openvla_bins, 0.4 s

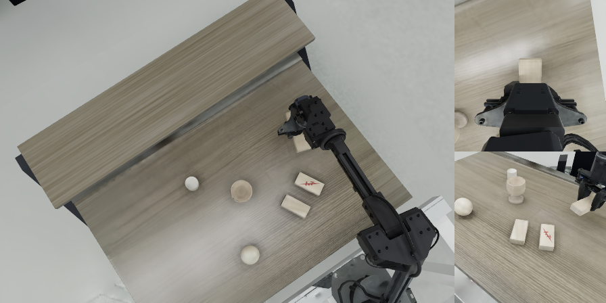R 156 -44 902, 3 21 98, 96 -26 3, 29. Camera 934, 0 -19 -98

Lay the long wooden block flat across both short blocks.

133 165 119 129 138 182 77
